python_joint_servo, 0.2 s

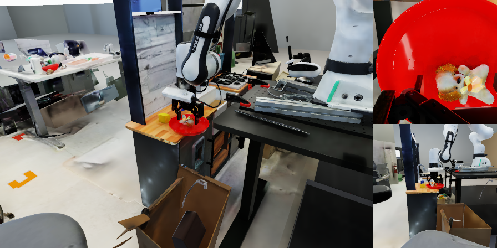R joints 32 53 -9 -115 24 166 90, 511 191 21, -1 -1 -100, 100 7 -1, 88. Camera -6 917 488, 52 -71 -47, -81 -58 0
arm.servo_j([0.562, 0.926, -0.149, -2.001, 0.413, 2.897, 1.576])
arm.gripper.move(0.088)

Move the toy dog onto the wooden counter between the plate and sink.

arm.servo_j([0.551, 0.936, -0.139, -1.988, 0.420, 2.906, 1.574])
